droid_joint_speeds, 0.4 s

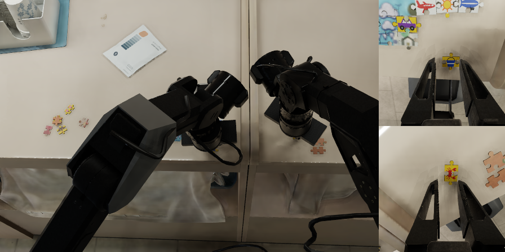R joints 30 152 -115 50 -10 63, 421 -123 23, 17 -11 -98, -56 -83 0, 18. L joints -38 152 -112 42 4 -43, 391 46 25, 19 0 -98, 8 -100 1, 23. Camera 18 -7 862, 44 11 -89, 7 -99 -8

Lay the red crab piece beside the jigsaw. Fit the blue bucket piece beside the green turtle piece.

[0.00, 0.00, 0.00, 0.00, 0.00, 0.00, 0.81, 0.00, 0.00, 0.00, 0.00, 0.00, 0.00, 0.75]
